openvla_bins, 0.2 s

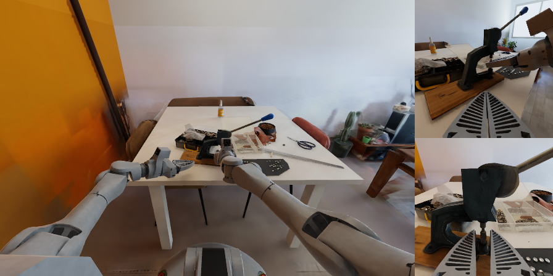R 79 76 927, -3 -10 99, 100 -1 3, 30. L -78 130 853, 75 -1 66, 62 36 -69, 0. Base. Camera 573, 1 -88 -47

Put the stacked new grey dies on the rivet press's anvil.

126 126 119 131 127 128 67 128 128 128 128 128 128 0 128 128 128
